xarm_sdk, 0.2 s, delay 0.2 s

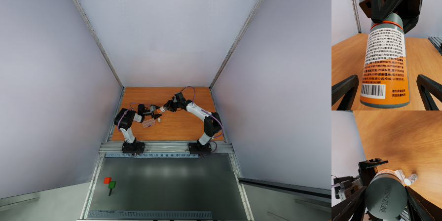R 329 1 185, 21 74 -64, -21 -60 -77, 50. L 314 66 134, 20 -97 -11, -98 -20 2, 82. Camera -162 6 967, 50 0 -86, 0 -100 0
right.set_servo_cartesian([329.3, 0.7, 185.2, -129.6, 1.5, -17.1])
right.set_gripper_position(462)
left.set_servo_cartesian([314.5, 66.2, 134.3, 168.5, -83.5, -67.0])
left.set_gripper_position(758)

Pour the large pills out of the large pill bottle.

right.set_servo_cartesian([329.3, 0.7, 185.2, -129.6, 1.5, -17.2])
right.set_gripper_position(72)
left.set_servo_cartesian([320.5, 56.7, 138.9, 170.3, -84.3, -67.8])
left.set_gripper_position(749)
